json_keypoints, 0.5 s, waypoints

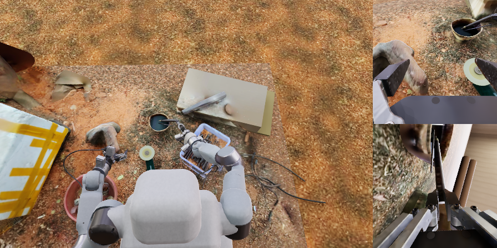R 636 -8 100, 81 48 -33, 16 35 92, 10. L 420 330 229, 77 -22 -60, -28 -96 -1, 101. Camera -12 -34 1569, 39 -2 -92, -3 -100 1
{"right": {"points": [538.3, -65.5, 138.9, 633.4, -12.8, 85.8, 638.2, -2.2, 113.4]}, "left": {"points": [327.4, 356.9, 301.3, 402.6, 271.9, 229.1, 436.9, 388.4, 229.8]}}

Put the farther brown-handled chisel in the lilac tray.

{"right": {"points": [510.1, -84.4, 189.5, 608.4, -23.0, 157.0, 611.1, -20.2, 176.6]}}
